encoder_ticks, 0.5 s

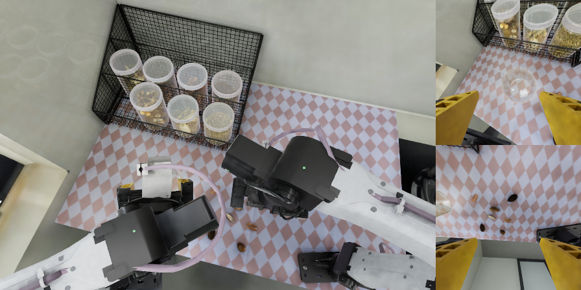R joints 56 86 79 -83 2 66, 146 -73 165, 2 -2 -100, -17 -99 1, 94. L joints -65 64 51 -70 -46 -64, 185 167 165, 69 23 -69, 12 -97 -20, 94. Camera 56 40 694, 39 -2 -92, -3 -100 1
2681,3030,2946,1104,2071,2797,94,1305,2774,2624,1257,1525,1317,94

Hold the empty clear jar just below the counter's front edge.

2774,3070,2851,1224,2048,2940,94,1131,2749,2428,1373,1338,1064,94
